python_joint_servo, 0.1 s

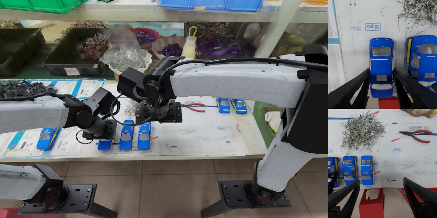R joints 63 104 85 -62 19 60, 219 -4 123, 35 -1 -94, 1 -100 1, 96. L joints -34 76 35 -35 -11 -33, 215 201 26, 30 2 -95, -1 -100 -3, 52. Camera -92 -7 552, 63 -3 -77, -2 -100 2
right.servo_j([1.094, 1.807, 1.488, -1.086, 0.325, 1.048])
right.gripper.move(0.096)
left.servo_j([-0.600, 1.330, 0.614, -0.612, -0.193, -0.568])
left.gripper.move(0.052)

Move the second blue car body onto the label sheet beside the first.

left.servo_j([-0.485, 1.213, 0.688, -0.740, -0.157, -0.456])
left.gripper.move(0.026)
